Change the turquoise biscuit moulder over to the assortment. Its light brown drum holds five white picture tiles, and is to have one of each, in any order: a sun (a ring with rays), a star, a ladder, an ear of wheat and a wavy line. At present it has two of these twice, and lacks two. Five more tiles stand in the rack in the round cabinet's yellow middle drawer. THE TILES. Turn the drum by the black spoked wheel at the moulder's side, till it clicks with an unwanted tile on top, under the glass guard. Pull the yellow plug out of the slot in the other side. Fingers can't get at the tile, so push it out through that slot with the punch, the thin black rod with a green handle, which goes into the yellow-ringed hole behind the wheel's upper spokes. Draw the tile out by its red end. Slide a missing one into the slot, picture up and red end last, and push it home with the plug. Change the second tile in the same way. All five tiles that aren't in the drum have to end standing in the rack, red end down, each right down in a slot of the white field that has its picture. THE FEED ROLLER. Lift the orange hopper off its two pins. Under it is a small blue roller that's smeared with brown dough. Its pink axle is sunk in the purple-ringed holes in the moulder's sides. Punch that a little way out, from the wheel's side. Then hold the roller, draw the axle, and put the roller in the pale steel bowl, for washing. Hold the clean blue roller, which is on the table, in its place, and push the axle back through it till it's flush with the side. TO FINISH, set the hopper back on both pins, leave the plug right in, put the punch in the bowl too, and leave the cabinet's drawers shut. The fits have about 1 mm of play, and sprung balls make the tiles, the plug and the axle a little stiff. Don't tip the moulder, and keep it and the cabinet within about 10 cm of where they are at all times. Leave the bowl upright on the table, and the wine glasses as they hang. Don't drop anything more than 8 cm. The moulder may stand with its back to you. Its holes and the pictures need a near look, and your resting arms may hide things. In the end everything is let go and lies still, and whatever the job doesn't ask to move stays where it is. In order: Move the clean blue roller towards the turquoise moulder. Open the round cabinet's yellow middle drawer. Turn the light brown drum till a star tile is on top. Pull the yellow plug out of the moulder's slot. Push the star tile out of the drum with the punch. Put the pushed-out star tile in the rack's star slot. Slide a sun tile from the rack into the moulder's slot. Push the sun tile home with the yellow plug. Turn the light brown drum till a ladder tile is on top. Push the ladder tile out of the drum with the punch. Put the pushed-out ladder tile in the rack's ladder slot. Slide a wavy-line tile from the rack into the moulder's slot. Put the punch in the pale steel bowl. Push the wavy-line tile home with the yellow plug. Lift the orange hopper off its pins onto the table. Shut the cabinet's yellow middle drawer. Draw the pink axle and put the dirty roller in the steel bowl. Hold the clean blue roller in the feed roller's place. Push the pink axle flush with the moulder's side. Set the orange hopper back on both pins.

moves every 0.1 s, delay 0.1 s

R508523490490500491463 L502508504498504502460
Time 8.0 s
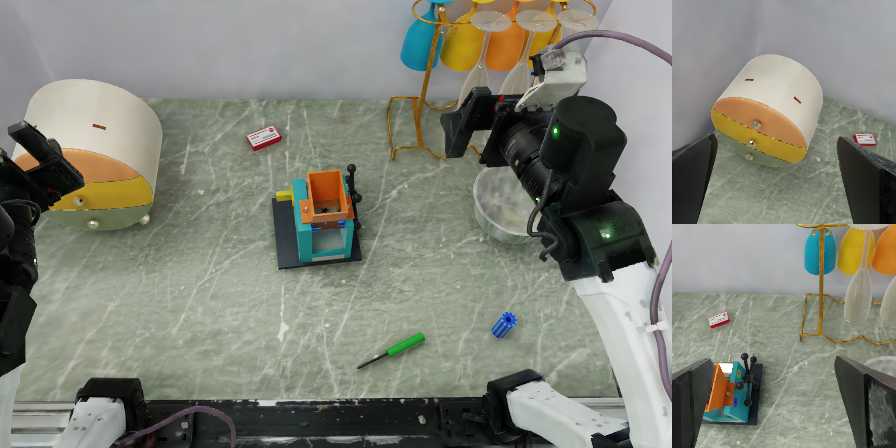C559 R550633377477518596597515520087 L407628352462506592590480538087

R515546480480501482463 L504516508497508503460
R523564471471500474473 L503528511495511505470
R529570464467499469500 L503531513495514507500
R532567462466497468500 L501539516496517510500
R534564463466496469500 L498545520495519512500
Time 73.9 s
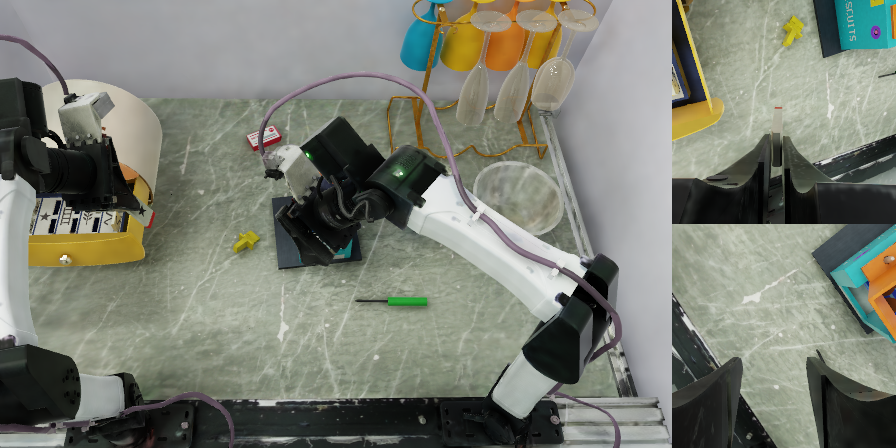C559 R493681350448583517548512587045 L425671364533578552594467489007

R498499501 L410494511495488535494
R499500502 L419500516495492523494
R499501502 L426503518496496514494
R499501502 L440504517498497507494
L452503517500499504494
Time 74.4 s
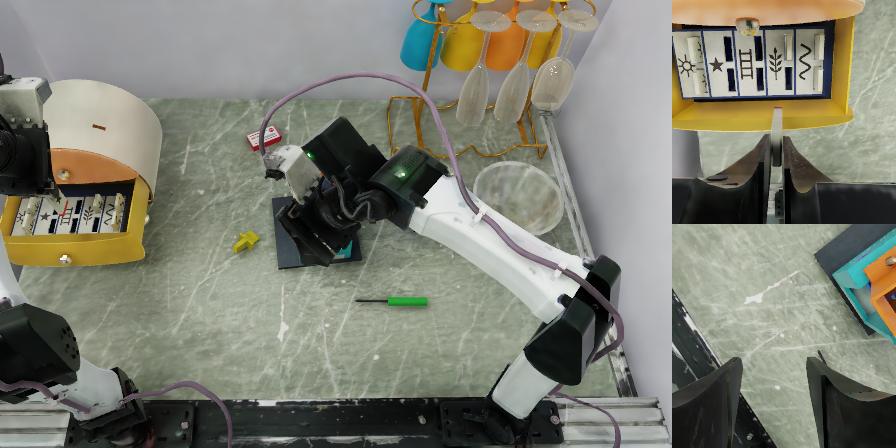C559 R493681350447583517547512587045 L394670369501585552600497503007

L467508517502500503494
L475513519504501503494
L483523516504501502494
L488534514503501501494
L494539507501500500494
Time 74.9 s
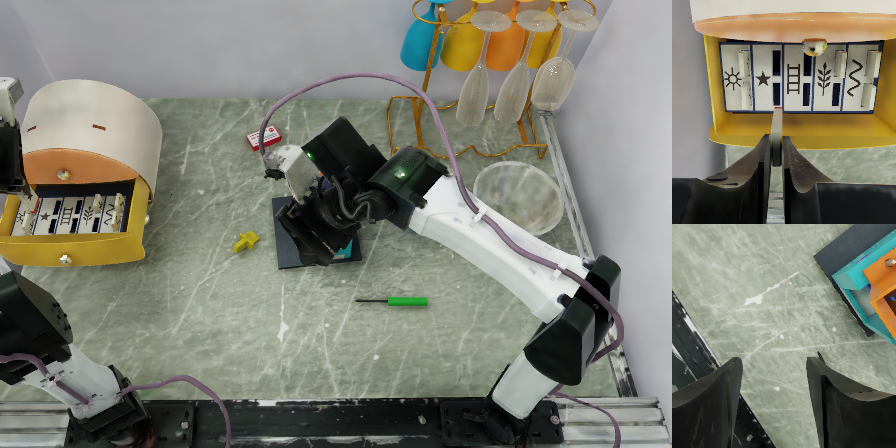C559 R493681350446583517547512587045 L383676372498586551600500504007

L498534504501500500494
L498516505504500502494
L496502506505500503494
L495495508506499503494
L496495507505499502494
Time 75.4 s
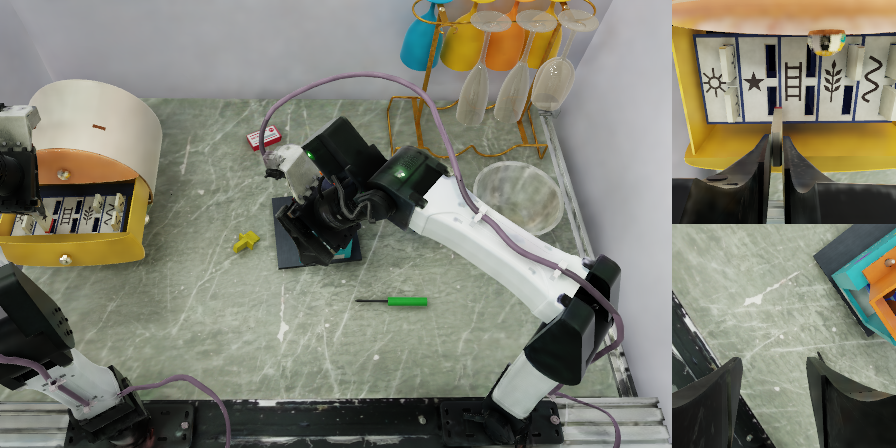C559 R493681350446583518547512587045 L384687371500587548600498504007

L497497505504499501494
L497498504
L498499503
L499499502
hold
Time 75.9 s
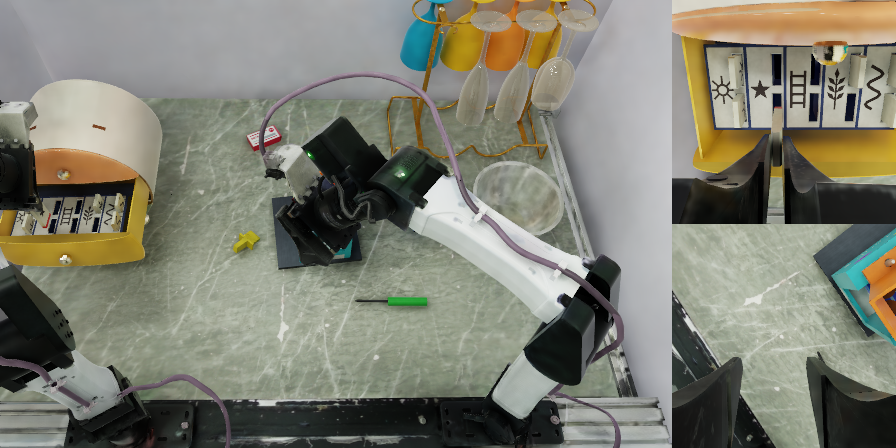C559 R493681350446583518547512587045 L383686373498586552600500504007

hold
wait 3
L500503500
L499504502
L498506503499499499494
L497507504
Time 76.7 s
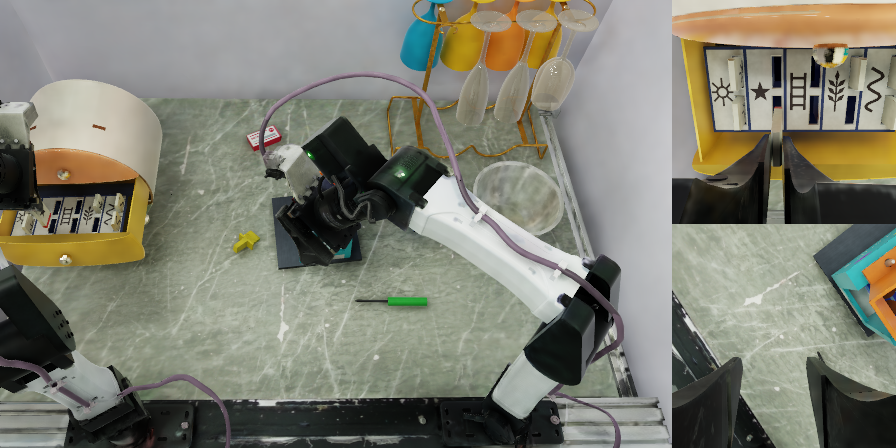C559 R493681350446583518547512587045 L383687373498585552600500504007

L497507503
L498507503
L499506502
L499505502
L499505502
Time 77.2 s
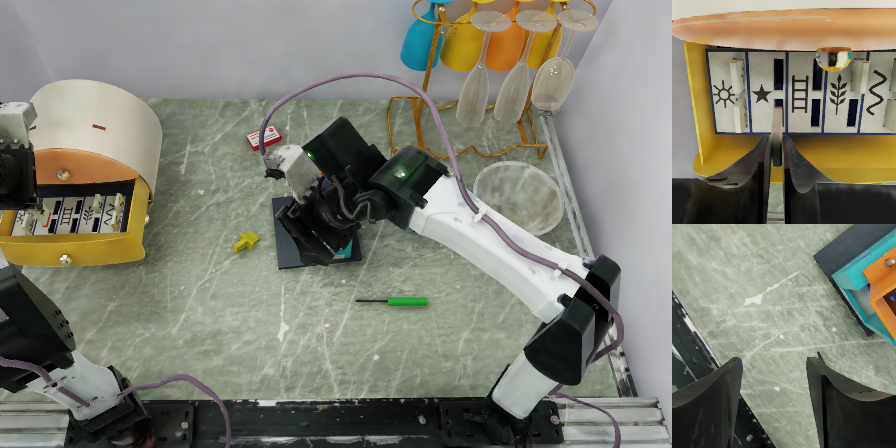C559 R493681350446583518547512587045 L382687374498585553600500504007

L499505502
L499505502
L499505502
L499504501
L499502501
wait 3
L500500500
L500501501
L499502501
L500504501
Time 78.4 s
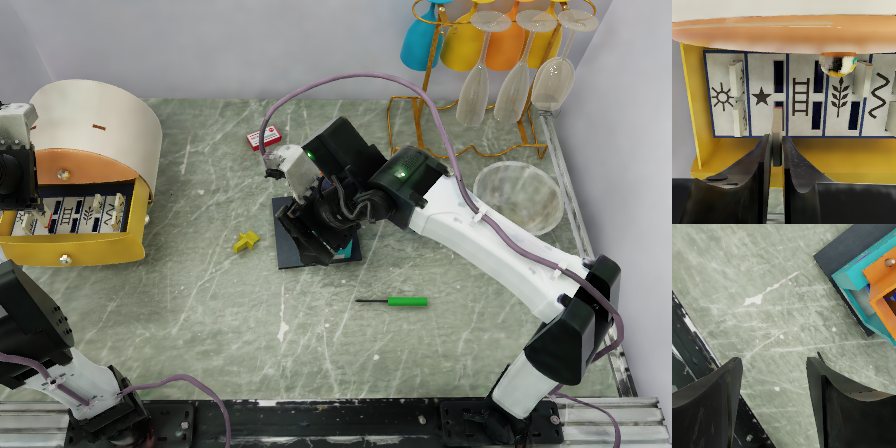C559 R493681350446583518547512587045 L382689374498586552600499505007

L500505500
L500506500
L500508500
L500509500
L500512500
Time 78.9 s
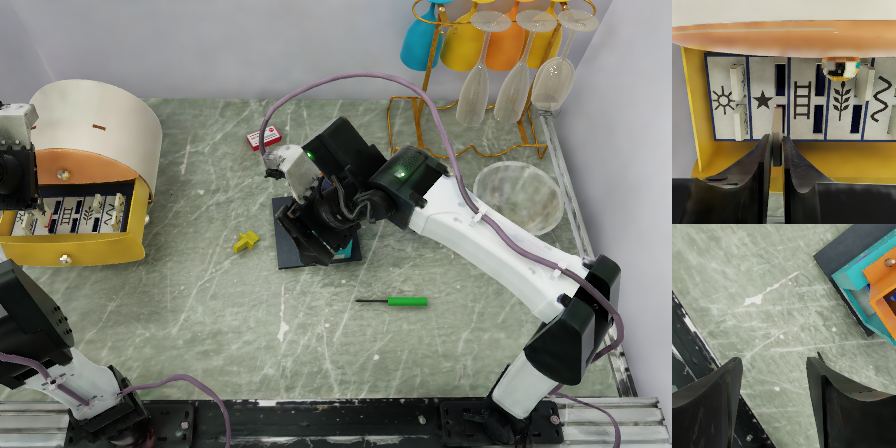C559 R493681350446583518547512587045 L382689375498585552600499505007

L500513500
L500511500
L500510500
L500510500
L500508501
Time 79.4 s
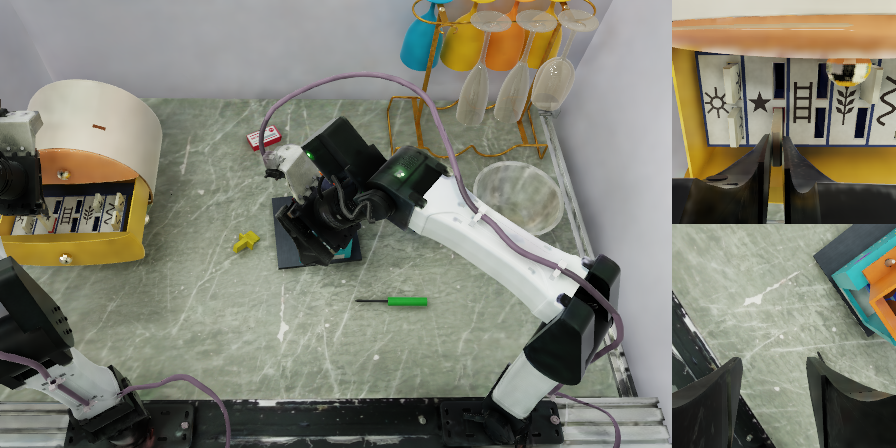C559 R493681350446583518547512587045 L382693374499586551600499505007

L500508500
L500507500
L500508499
L500505499
hold
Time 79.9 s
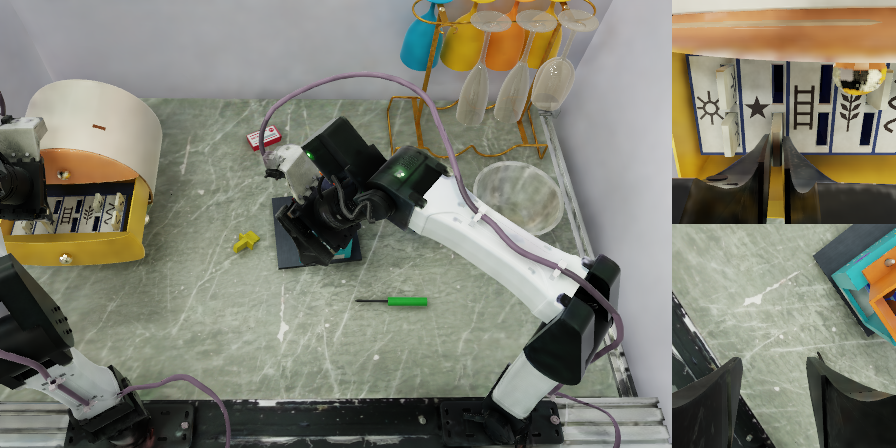C559 R493681350447583518547512587045 L382697374499586551600498505007

hold
L500498499
L500498499
L500498499
L500497499
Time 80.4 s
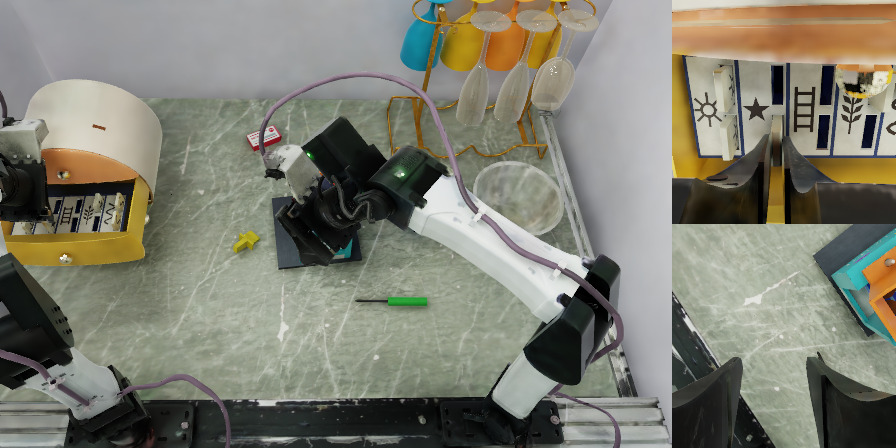C559 R493681350447583518547512587045 L382698374499586551600498505007

L500496499
L500496499
L500497499
hold
hold
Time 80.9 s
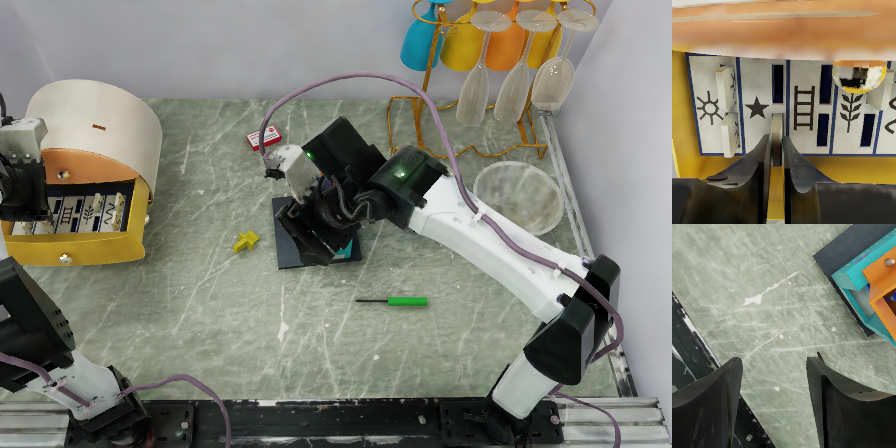C559 R493681350447583518547512587045 L382697374498585552600499505007

hold
hold
L500501500499500500514
L500501500499500500514
L500501500499500500512
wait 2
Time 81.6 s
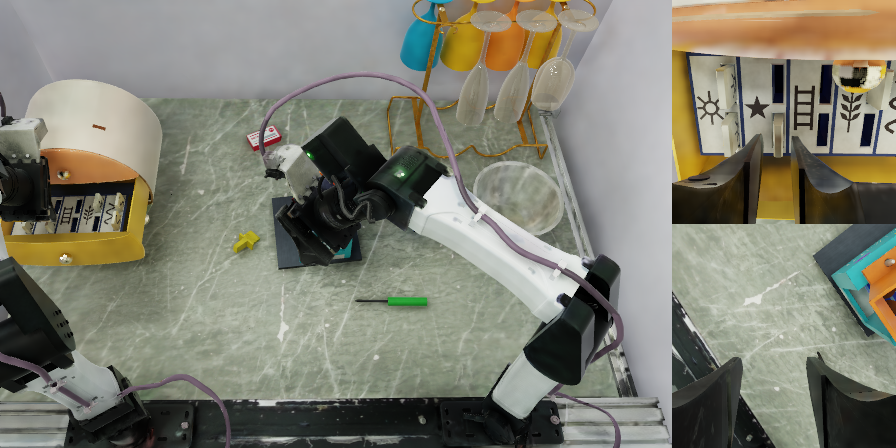C559 R493681350447583518547512587045 L382697374498585552600499505019

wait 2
L501495498498500500500
L502489496497500499500
L498480497498500499500
L492473500500500500500
L483479502502501501500
L477489501
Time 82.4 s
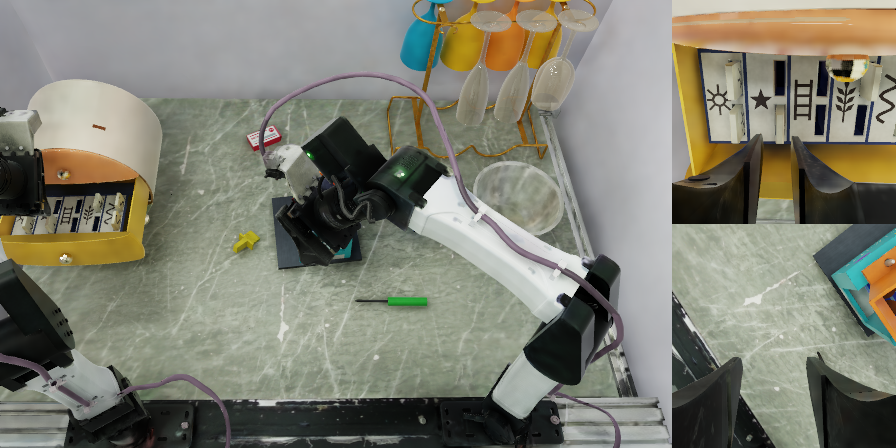C559 R493681350447583518547512587045 L381691374498585552600500505019

L476504498501501499500
L478512499
L488510501501503499500
L495507504502503499500
L500506505501504499500
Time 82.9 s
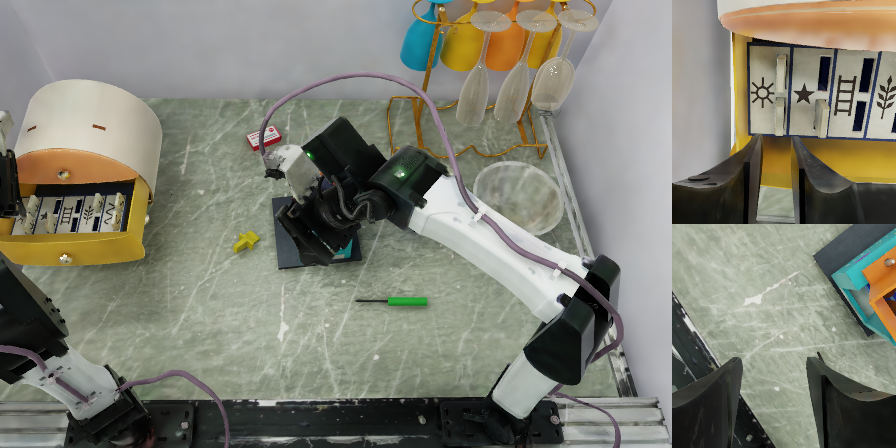C559 R493681350447583518547512587045 L372691372495585552600500508019

L501505505501503498500
L502506504501503498500
L502506504501503498500
L501505504
L501504503
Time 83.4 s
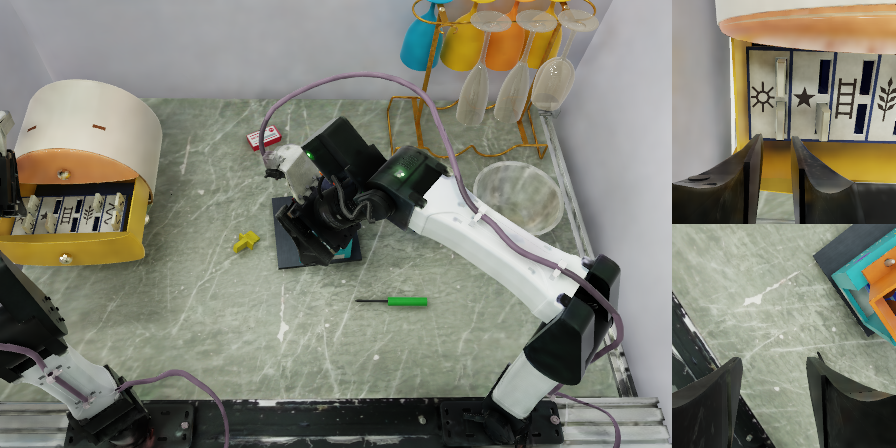C559 R493681350447583518547512587045 L373691373497585553600500506019

L501503501
hold
hold
hold
hold
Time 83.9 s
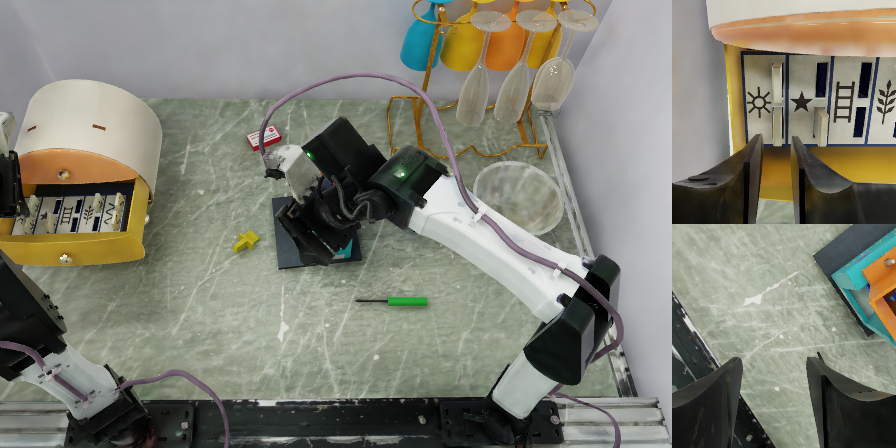C559 R493681350447583518547512587045 L373693374499585553600498504019

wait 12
L499503501
L498507502501500502500
L498511502
L498513502
L497510502
L497509502501500502500
L497504502
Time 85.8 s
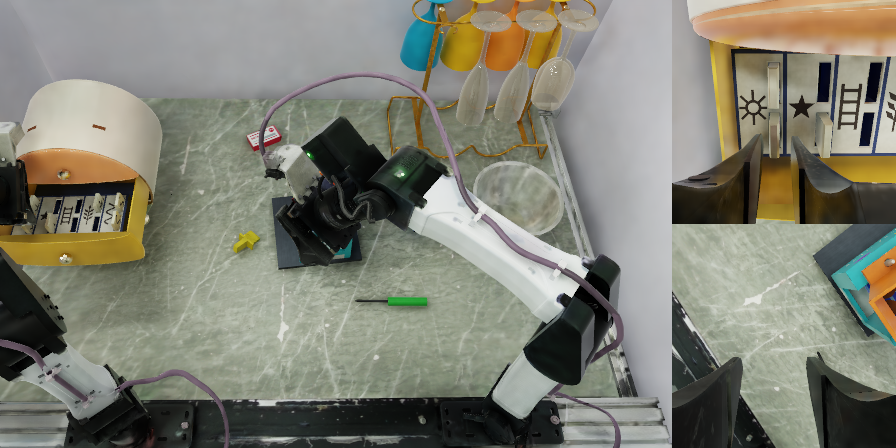C559 R493681350447583518547512587045 L373699373500585552600497504019

L497500502
L497498502
L498498501
L498498501
L498498501
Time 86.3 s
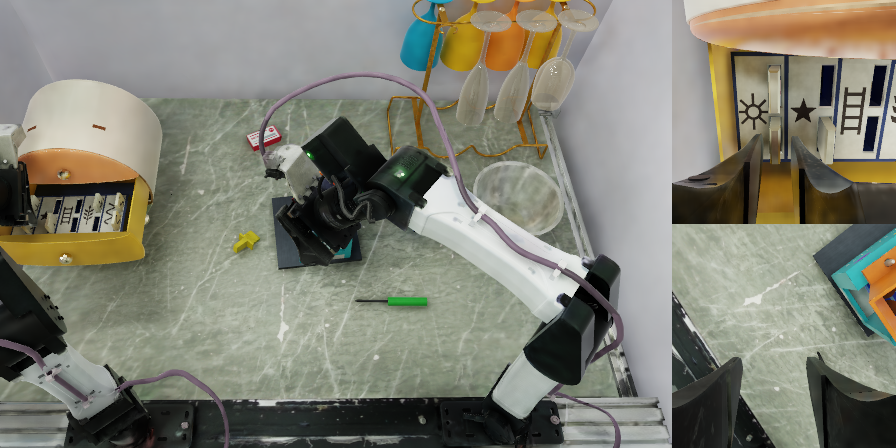C559 R493681350447583518547512587045 L373700374499585553600498504019

L498499500
L498499500
hold
hold
hold
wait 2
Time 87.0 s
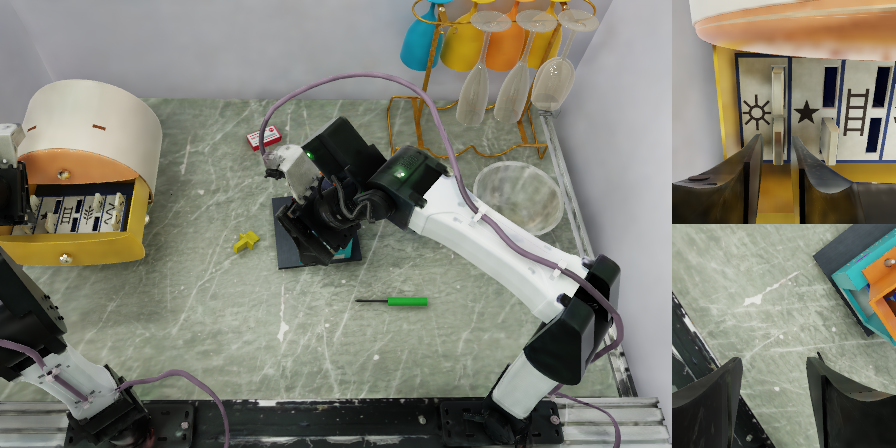C559 R493681350446583518547512587045 L373699374499585553600499504019

L501499500500500500480
L501500500500500500480
L501500500500500500488
L500500500500499500494
L500500500500499500494
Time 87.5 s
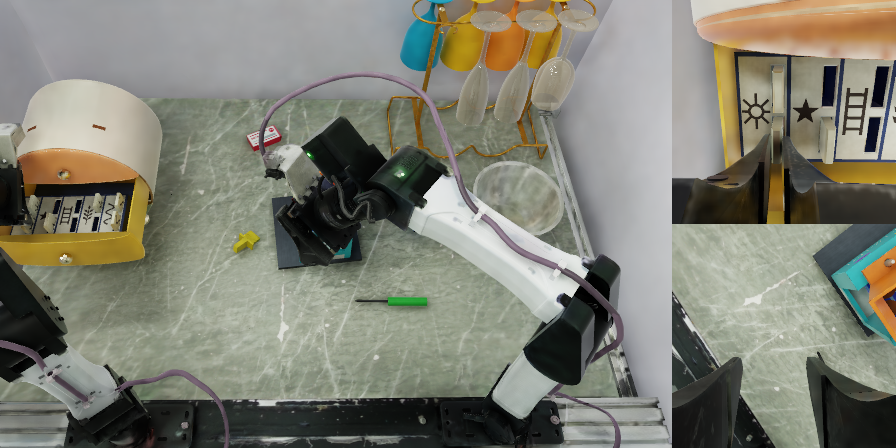C559 R493681350446583518547512587045 L373699374498585553600500505006

L500500500500499500494
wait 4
L501494498
L502488497499500499494
L502481497
L502474497
L502469498499500499494
L503470497
L505467496498500498494
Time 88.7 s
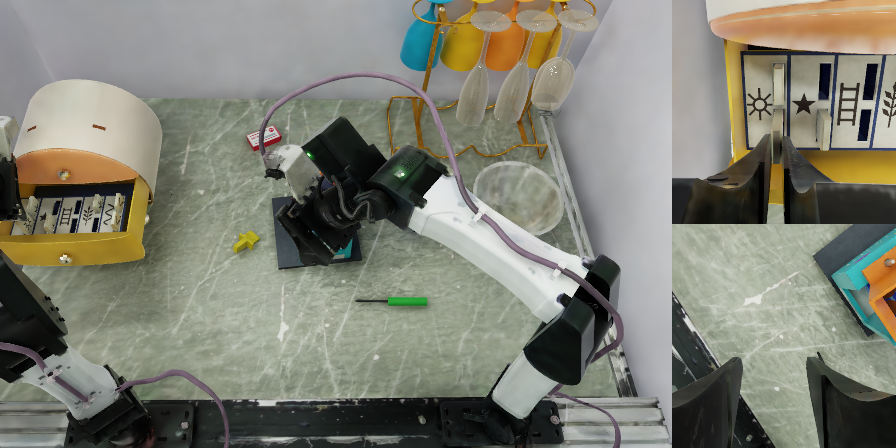C559 R493681350446583518547512587045 L373693373497585553600500505006

L507464496498500497494
L509463497499500497494
L512468499499500496494
L534478494500503490494
L553483491501506485494
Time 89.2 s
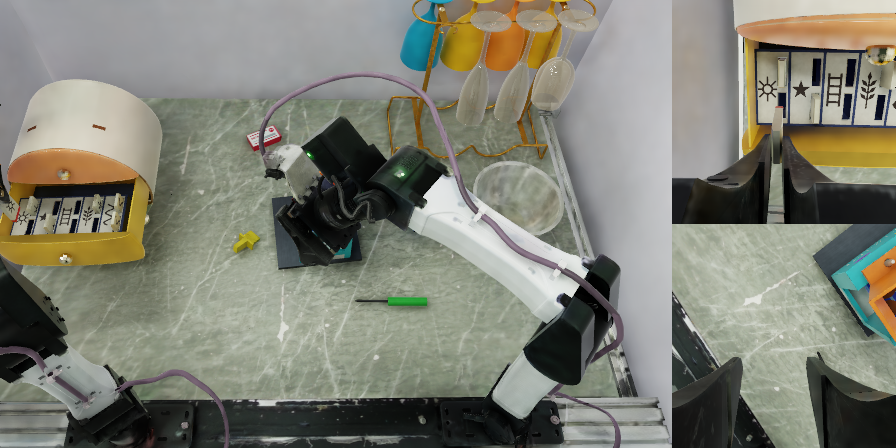C559 R493681350446583518547512587045 L373679372495584555600501506006

L578488488503511476494
L595489484506515469494
L605495482503517462494
L607499483499518458494
R504490496499500499505 L607502486493518457494
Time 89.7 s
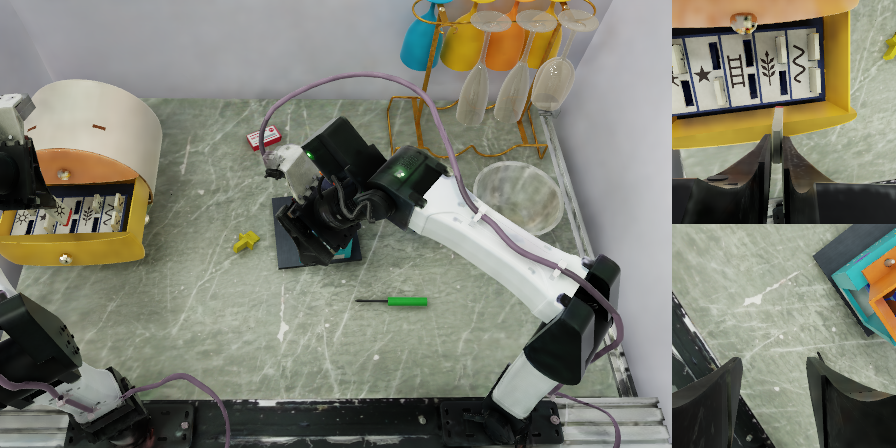C559 R493681350446583518547512587045 L398675367521579557597479493006

R509481493499501498505 L606503486488519457494
R495481493 L606502485483519458494
R481489494500501499500 L604499484480519460494
R472506495 L598499487476518464494
R469519494497500497500 L592501490473516468494
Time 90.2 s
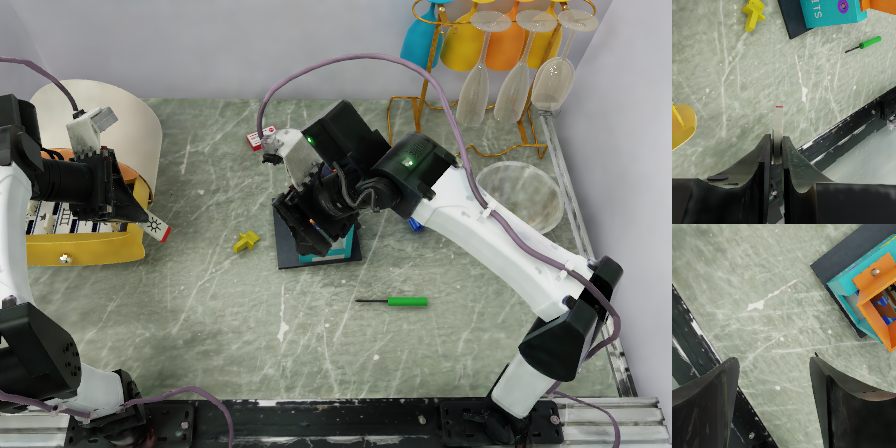C559 R491673351445581520547511587050 L434677362563568537577441477006

R479517494497500497500 L584502496477510475494
R487507498 L579501500484505481494
R492497499 L575497499491501486494
R494494499502501503500 L573494498495500489494
R494495498 L560492492498501492494
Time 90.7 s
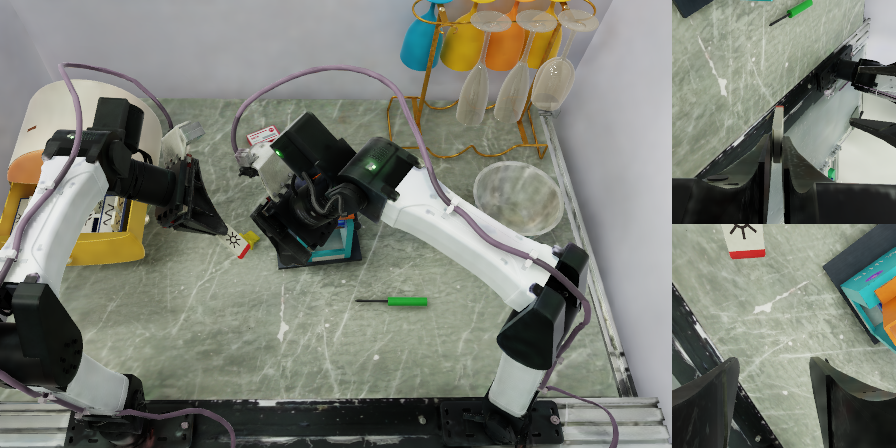C559 R486679350449584516547512587050 L464682359579560513561423483006

R495496498 L547494490498502495494
R495497497 L527497495498501497494
R497497497 L514499500
R499498498 L506500501
L504500501
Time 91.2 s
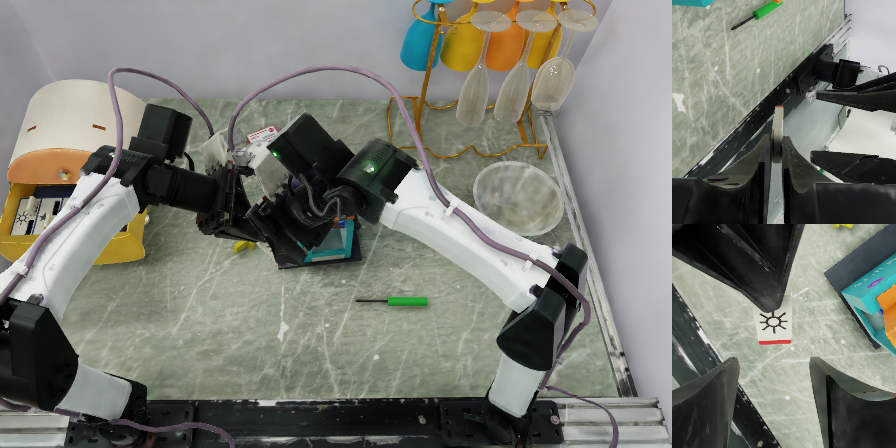C559 R484678350448583517547512587050 L478680356582557511558420482006

R502499499 L504501499
R502500499 L504501499
R503500499 L504501499
R503500499 L503501499
R502501499 L503501498
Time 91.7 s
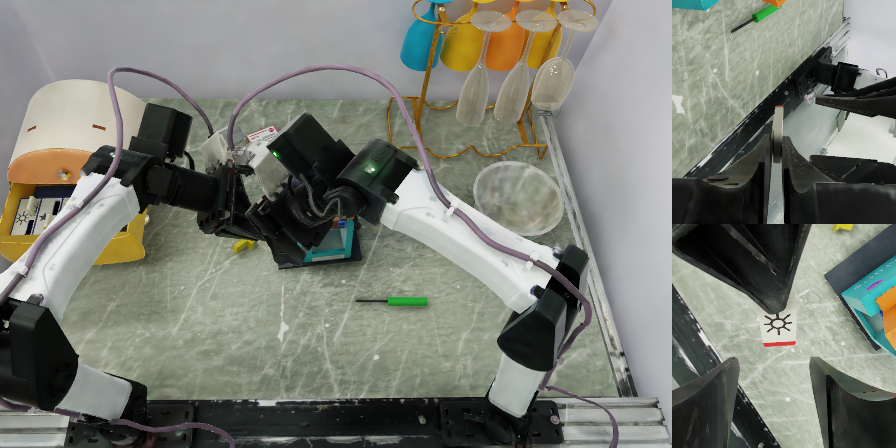C559 R484678350447583518548511587050 L478680356582556511558420483006

R501502499 L502501499
R501502500 L502501499
R501502500
hold
L501498499
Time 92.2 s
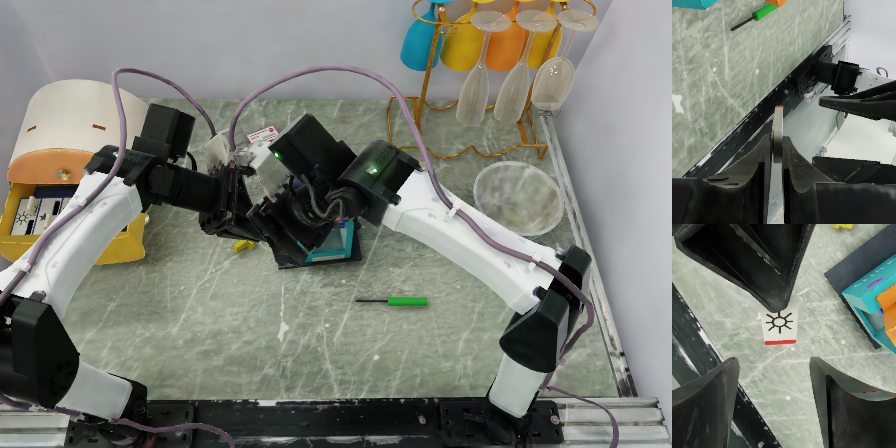C559 R484678349447583518548512587050 L478681356582557510558420483006

hold
hold
hold
hold
hold
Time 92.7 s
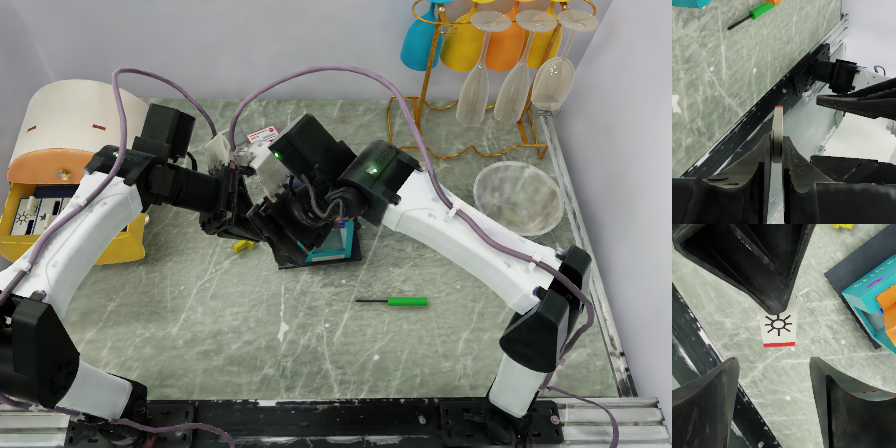C559 R484678349447583518548512587050 L479680356582556509557419483006

R494506503499498500500
R488511507498497501500
R485516508498497502500
R482520510498497501500
R484523508498497500500
R487524506497498499500
R490520504498498499500
R492515502
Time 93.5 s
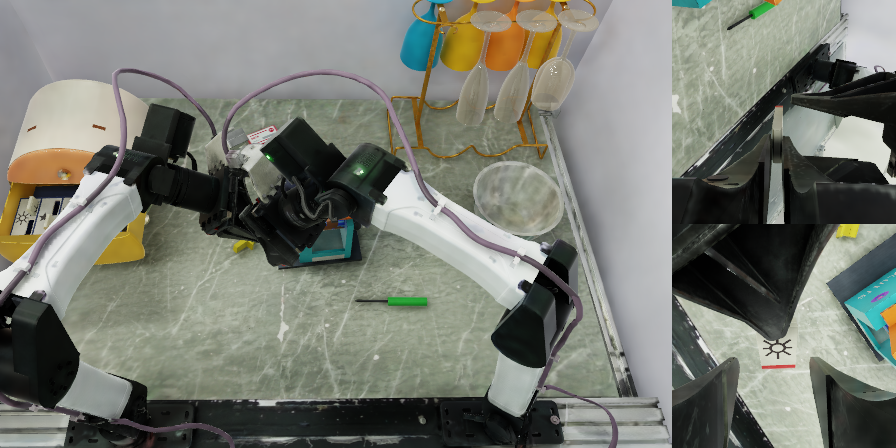C559 R481682351446583517547513588050 L479680356582556509557419483006

R493512502
R494511503
R495510503
R496510502
R496509501
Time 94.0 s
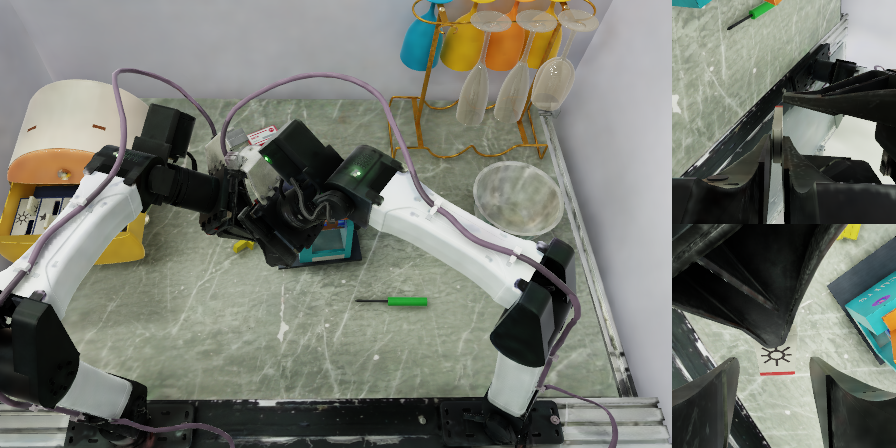C559 R480683351446583517546513588050 L479680356582556509557419483006

R497507500
R498504500
hold
hold
hold
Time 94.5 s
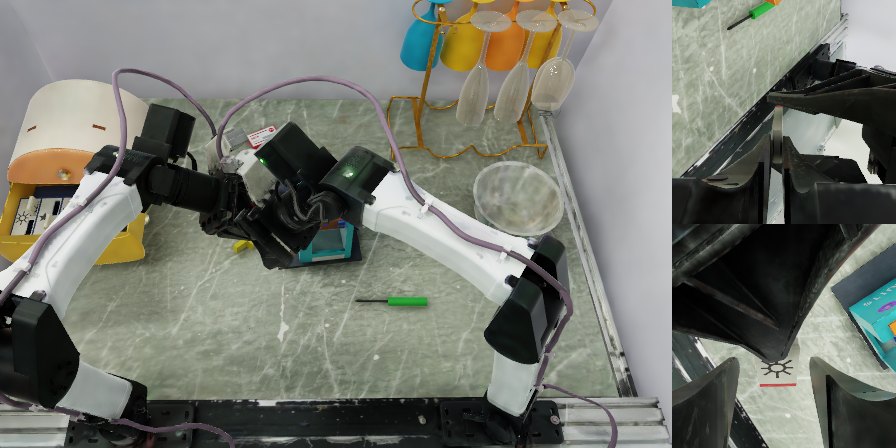C559 R479685351446583515545514588050 L479680356582556509557419483006

hold
hold
R501499500500500500460
R501499500500500500460
R501499500500500500461
R500499499499500501474
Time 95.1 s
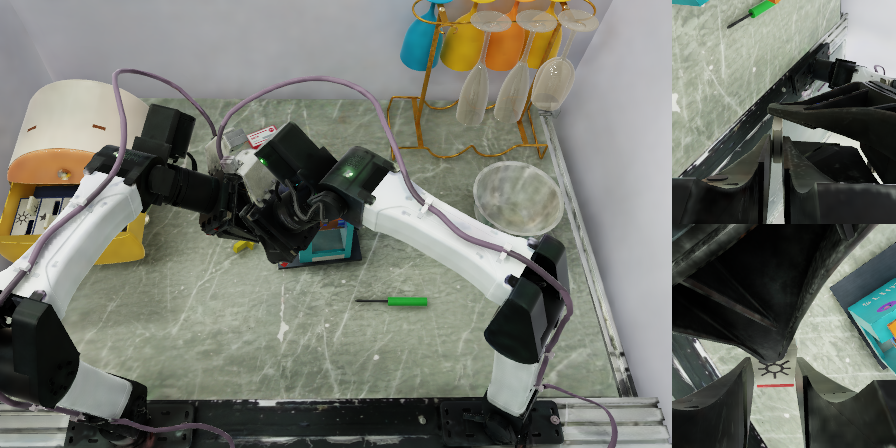C559 R479685352446583515545513588027 L479681355582556509557419484006

R500499499499500501474
R500499499499500501474
hold
hold
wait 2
L500499501501500500514
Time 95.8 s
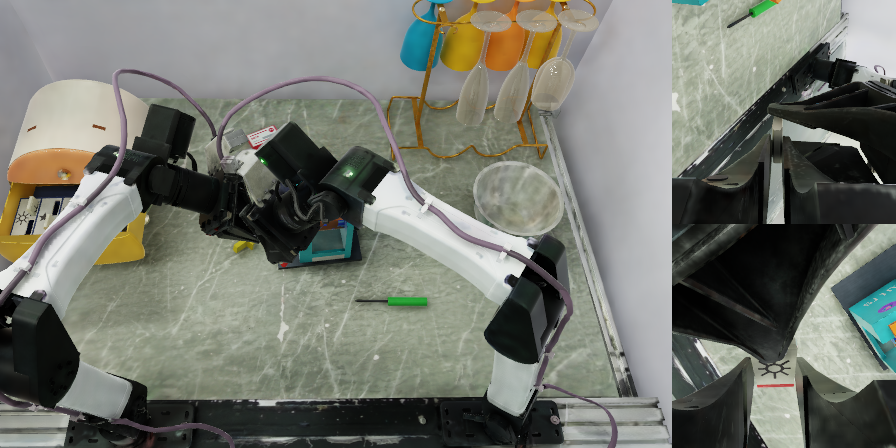C559 R479685352446583514545514588027 L479681355582556509557419484006

L500499501501500500514
L500499501501500500512
R501498501
R501498502
R501498502
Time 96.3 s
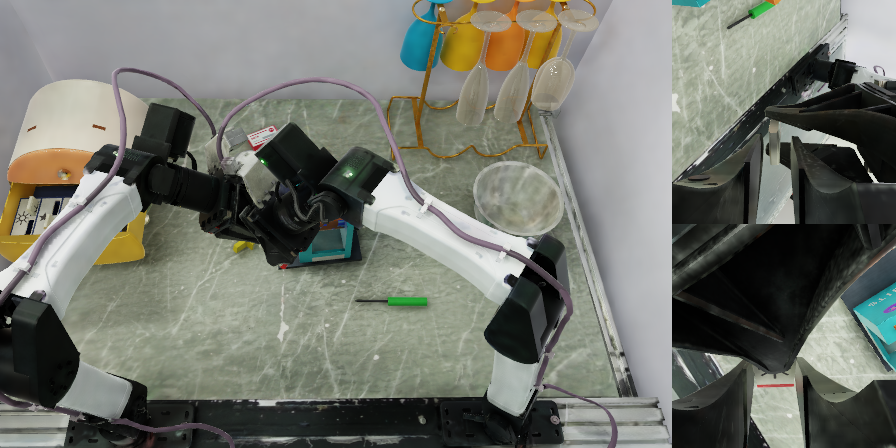C559 R479686351446583513544515588027 L479680356582556509557419484019

R501498502
R501498502 L494497500
R501498502 L488493501499502500500
R502499500492511500490 L479491505500502500500
R504500498483522500490 L473491507501503500500
R507501498470538501490 L466503504500503500500
R509502498460549500490 L464513497500504500500
R508503500454556500490 L456524493500505500500
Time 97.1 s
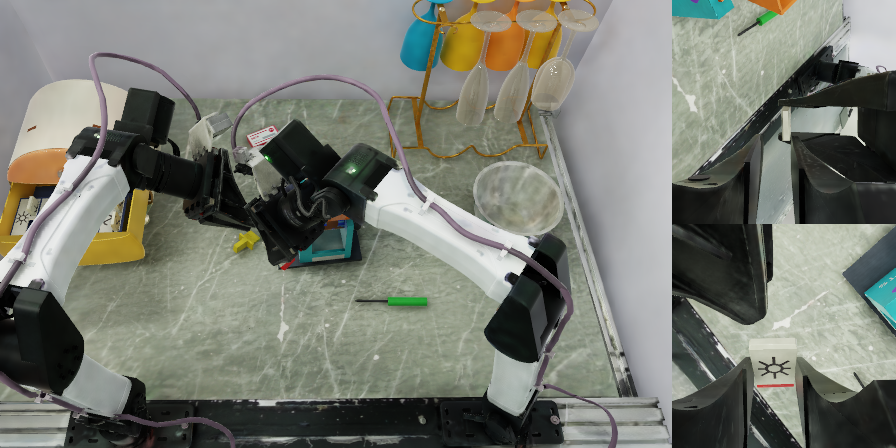C559 R480686351447584512561527575027 L471677360582556511557421479019

R506505500451558500490 L448530493501506501500
R505508498450559499490 L448536493505508508500
R506508496450559498490 L453538490509511514500
R506507496451560497490 L473530487513513518500
R507508496451560496490 L487524486514512520500
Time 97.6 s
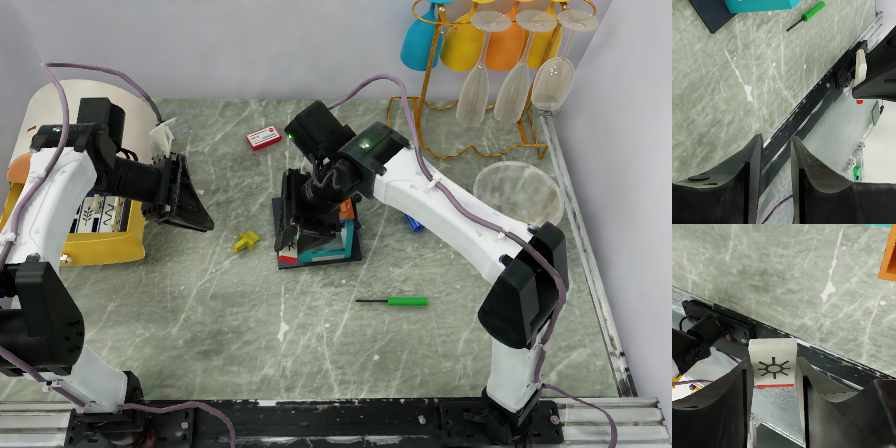C559 R485687355452587504587548500027 L454685363579560514561427469019

R509512495452559494490 L499517486520513524500
R512516493452558492490 L509510487528515528500
R511514492460547493490 L516503489534517530525
R510510492468536494490 L518500492537516530525
R508504491477524496490 L518500496537514529519
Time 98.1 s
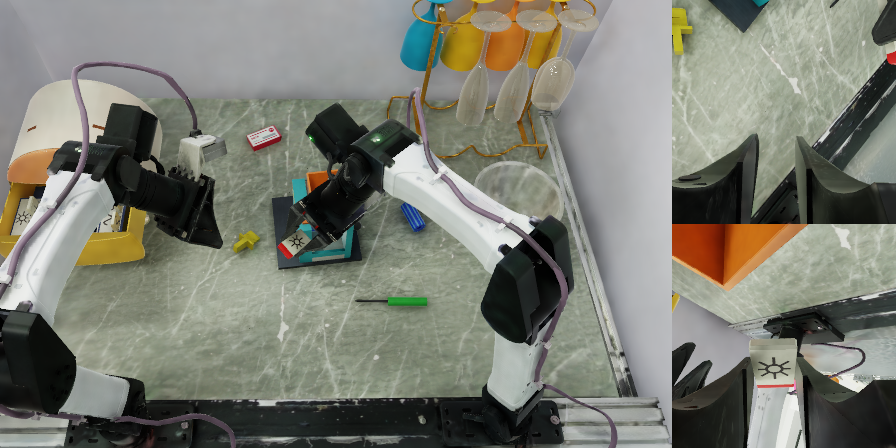C559 R488690356455589494564528429027 L459687357564574520566460436034

R507501491483516497490 L519502498536513527500
R506500489488510497490 L518503498532510523500
R505499489490506498490 L517503498528508519500
R505499489492503498490 L521501496518503513500
R505498489493502498490 L527499495510499508500
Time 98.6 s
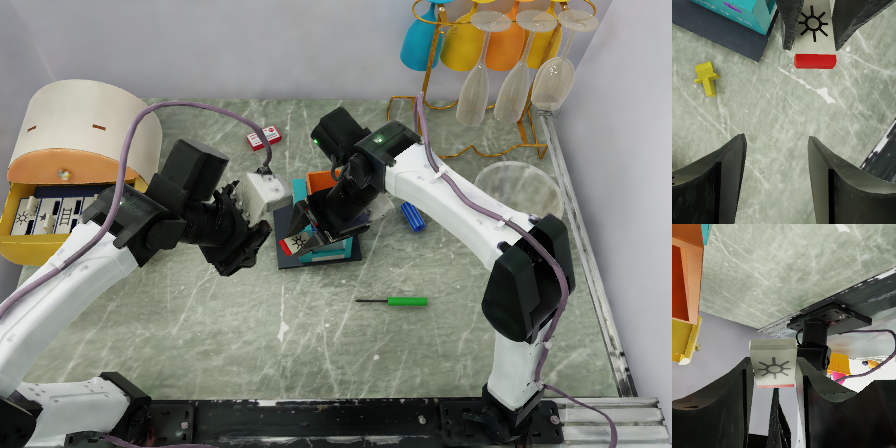C559 R489692356455589491551517416027 L472685351553577536551505414044

R505498489494501498490 L527499496505497505500
R505498490495501499490 L526496499503496503500
R503498493497500500490 L515494505503494501500
R502498496 L506494507503493500500
R501499498 L499497508503493500500
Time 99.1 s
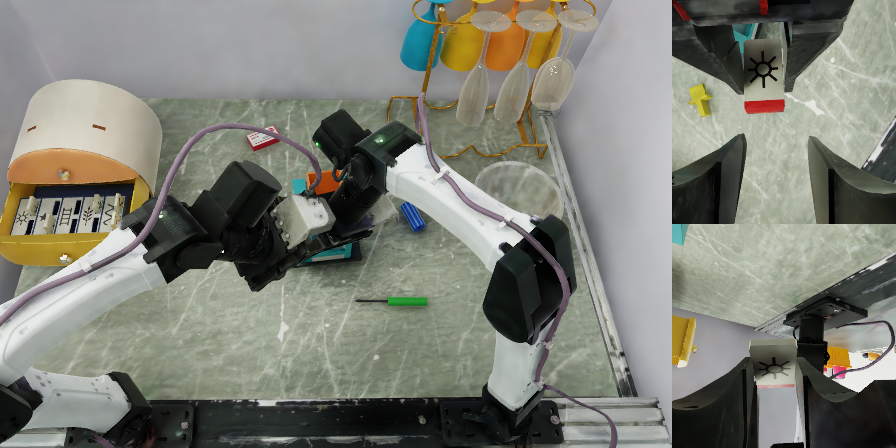C559 R490691354456589487550512414028 L483685346551578536545512411044

L497498508502494500500
L498498507502495500500
L498498507502496500500
L498498506502496500500
L499498505502497499500
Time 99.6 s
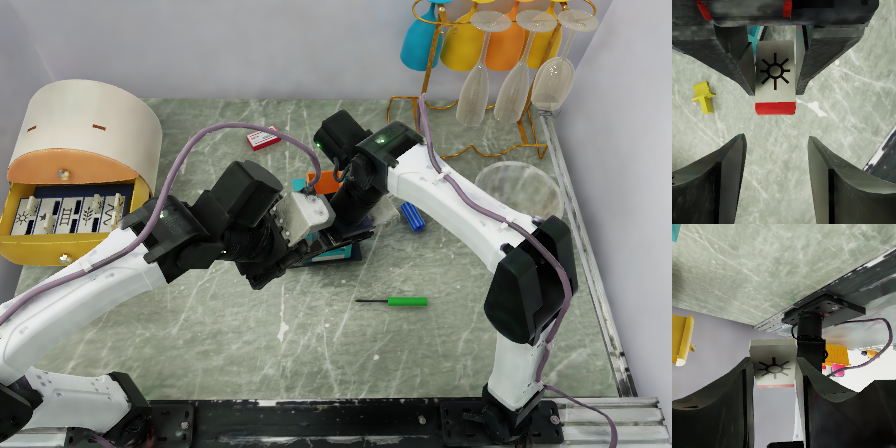C559 R490691353456589486550511414028 L483685347550578539548513413044

L500499504
L500499502
hold
hold
L499501499
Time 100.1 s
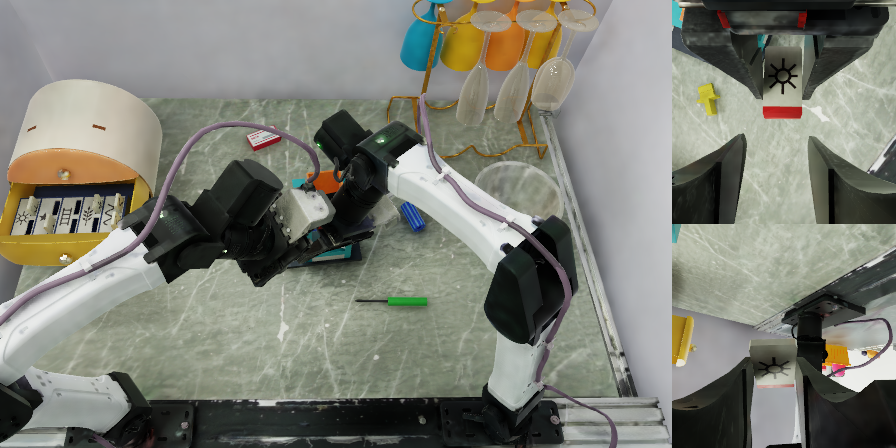C559 R490691353456589486550511414028 L483684348550577541550514414044

L499501499
L498501499
L499501499
L498501499
L499501499
L498501499
L499501499
hold
L499501499
L499502499
L499502499
L499502499
L499503500
L499503500
L499502500
hold
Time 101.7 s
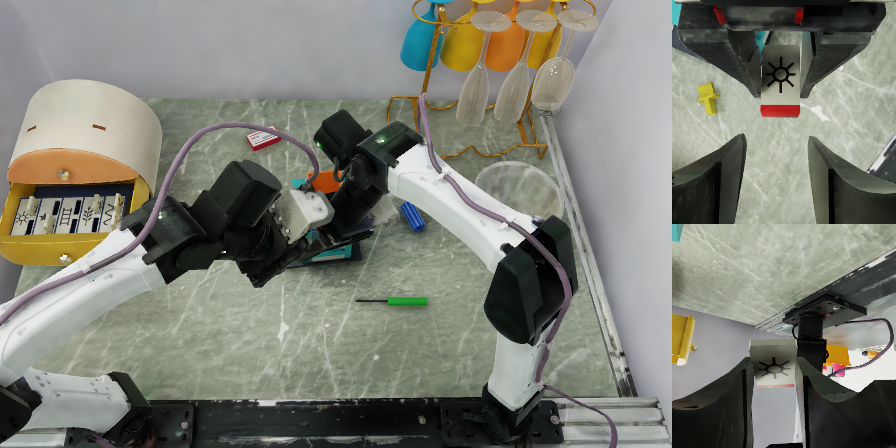C559 R490691354456589486550512414028 L483684348550577541550514414044

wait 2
L505501502501501499500
L510501504503501498500
L512503506502501498500
L513505508
L514507507
L515510507
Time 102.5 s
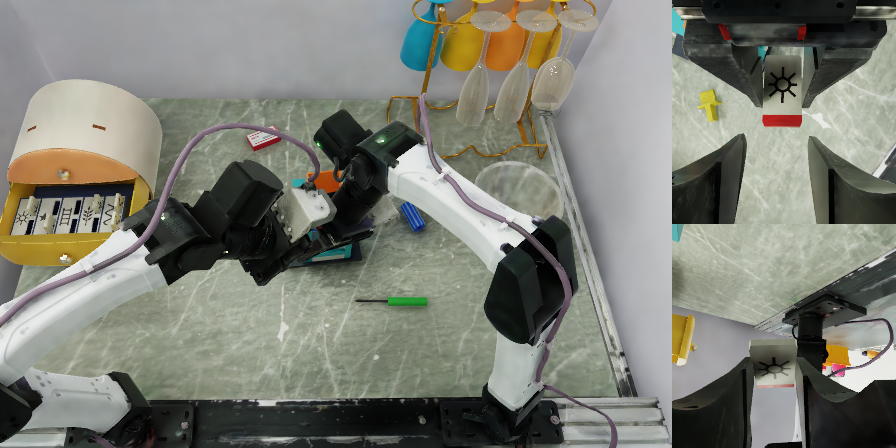C559 R490691353456589486550512414028 L484684350551575542550514415044

L512508505
L509506502
L507504500
L506503500
L505504499
